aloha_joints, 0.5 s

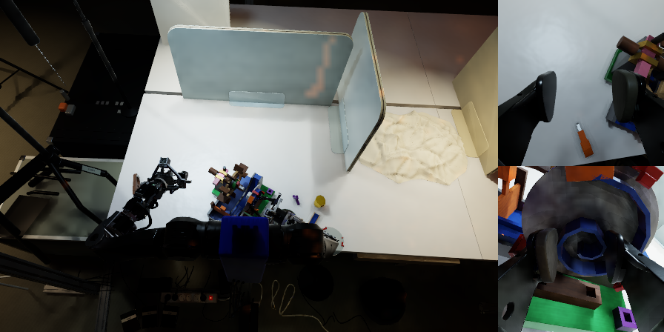R joints 16 26 -59 50 -3 -4 56, 276 -32 107, 51 86 -1, 77 -45 45, 43. L joints -5 -67 23 109 -76 18 32, 319 270 238, 67 -19 -71, -10 -98 17, 53. Camera -200 -13 1278, 48 1 -88, 4 -100 1
[-0.095, -1.169, 0.397, 1.908, -1.334, 0.308, 0.566, 0.63, 0.282, 0.450, -1.024, 0.864, -0.047, -0.067, 0.976, 0.51]

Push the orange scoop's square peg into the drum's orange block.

[-0.095, -1.169, 0.397, 1.908, -1.334, 0.308, 0.566, 0.62, 0.295, 0.445, -1.018, 0.866, -0.046, -0.070, 0.977, 0.35]
